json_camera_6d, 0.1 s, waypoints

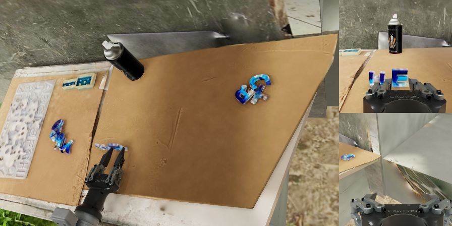R 545 71 265, 2 -44 90, 84 -47 -25, 101. L -145 104 860, 28 -77 57, 89 -1 -45, 37. Camera 704, -44 -38 -82
{"right": {"position": [0.545, 0.071, 0.265], "rotation": [-0.535, -0.767, -0.356, 0.845, -0.472, -0.251], "gripper": 0.101}, "left": {"position": [-0.145, 0.104, 0.860], "rotation": [-0.350, -0.633, -0.691, 0.894, -0.006, -0.448], "gripper": 0.037}}

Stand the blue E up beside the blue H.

{"right": {"position": [0.545, 0.071, 0.265], "rotation": [-0.535, -0.767, -0.356, 0.845, -0.472, -0.251], "gripper": 0.101}, "left": {"position": [-0.145, 0.105, 0.861], "rotation": [-0.342, -0.630, -0.697, 0.896, 0.004, -0.444], "gripper": 0.046}}
